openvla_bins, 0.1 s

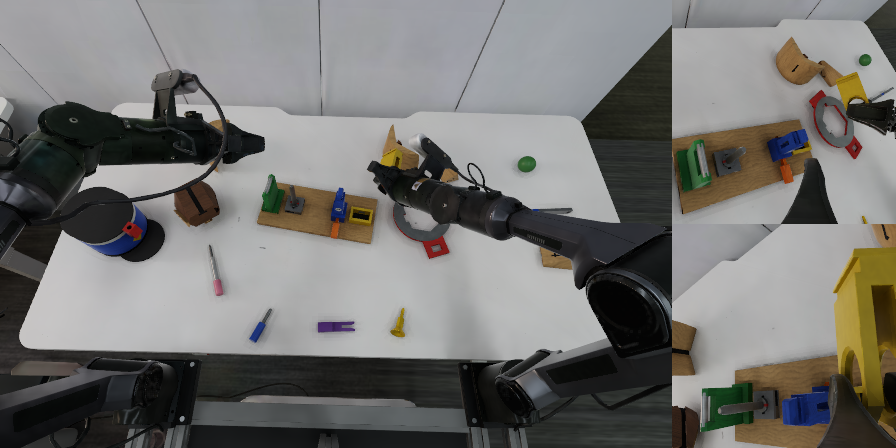R 102 -89 710, -37 -27 89, 77 44 46, 23. L -145 -129 538, 66 -16 73, 75 16 -64, 56. Camera 765, 2 -44 -90

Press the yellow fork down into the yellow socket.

130 131 130 117 125 137 0 128 128 128 128 128 128 144
